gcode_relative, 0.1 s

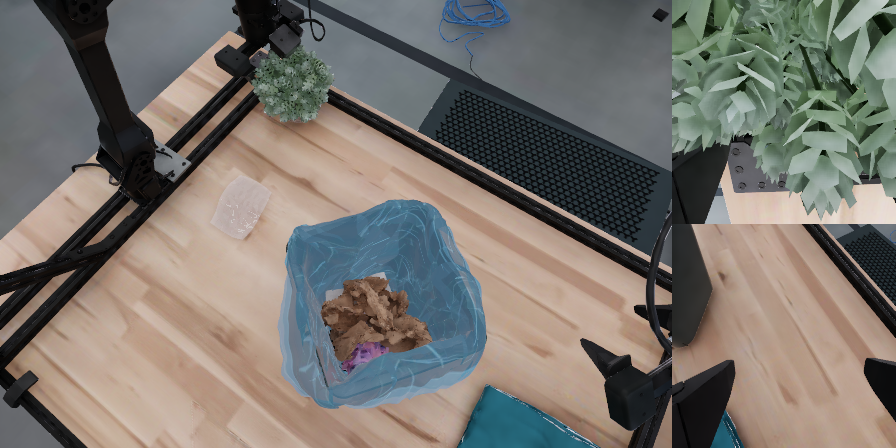R 153 -271 194, 31 60 -74, 89 -45 0, 79. L 312 409 82, 0 1 -100, -100 6 0, 79. Camera -110 -60 710, 33 25 -91, 57 -82 -1

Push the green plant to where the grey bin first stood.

T1 G91 G1 X0.0 Y0.0 Z0.0 A0.0 B0.0 C0.0 S79.5
T2 G91 G1 X-1.5 Y-14.2 Z0.1 A0.0 B0.0 C0.0 S79.6
